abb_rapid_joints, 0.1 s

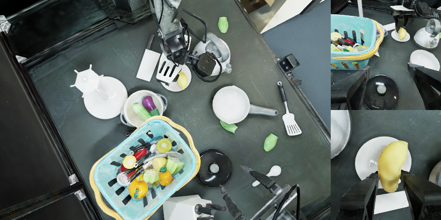R joints -4 -2 42 0 39 -40, 19 -152 41, 1 17 -99, 81 58 10, 30. L joints 9 -43 74 -4 -12 -2, 54 175 173, 16 -93 -34, -97 -21 12, 59. Camera 162 39 759, -9 -15 -99, -86 50 0
T_ROB_R: MoveAbsJ [-4.2,-1.7,41.9,0.1,39.2,-39.6], vmax, fine, tool0;
T_ROB_R: g_MoveTo 29.9;
T_ROB_L: MoveAbsJ [9.4,-43.1,73.6,-4.4,-11.6,-2.1], vmax, fine, tool0;
T_ROB_L: g_MoveTo 59.2;

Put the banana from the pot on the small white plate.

T_ROB_R: MoveAbsJ [-3.9,-0.8,43.1,-0.1,37.2,-39.2], vmax, fine, tool0;
T_ROB_R: g_MoveTo 0.0;
